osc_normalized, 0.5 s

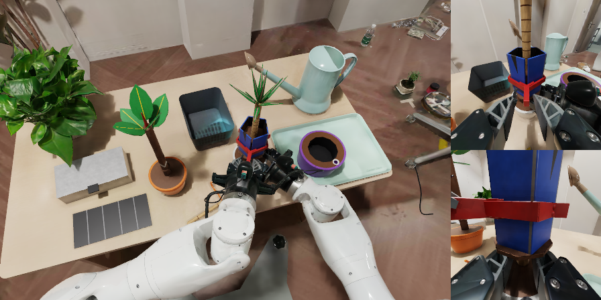R 482 -160 91, 81 58 -9, 58 -82 0, 21. L 417 -123 165, 82 -37 -44, -41 -91 0, 28. Camera 104 0 817, 48 -10 -87, -20 -98 0

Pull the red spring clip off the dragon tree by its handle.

[0.000, 0.000, 0.000, 0.000, 0.000, 0.000, 1.00, 0.053, -0.023, -0.026, 0.003, 0.002, 0.003, 1.00]
